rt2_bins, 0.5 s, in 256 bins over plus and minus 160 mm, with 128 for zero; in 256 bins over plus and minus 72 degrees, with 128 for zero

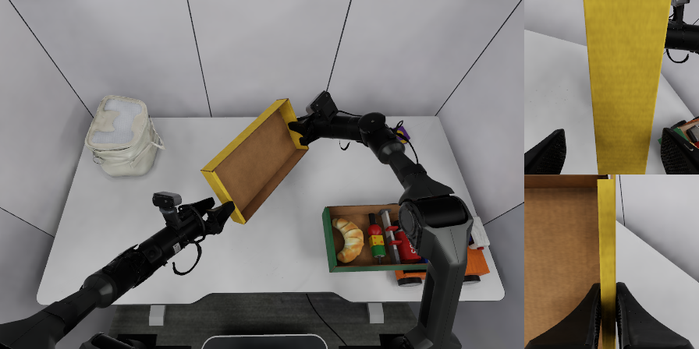R 547 -76 170, 45 75 -48, 80 -58 -14, 9. L 300 112 193, 70 -65 -31, -40 -71 59, 68. Camera 10 19 856, 49 -1 -87, -1 -100 0

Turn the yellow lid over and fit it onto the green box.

0 128 129 128 128 128 129 255 132 124 126 128 128 128 80
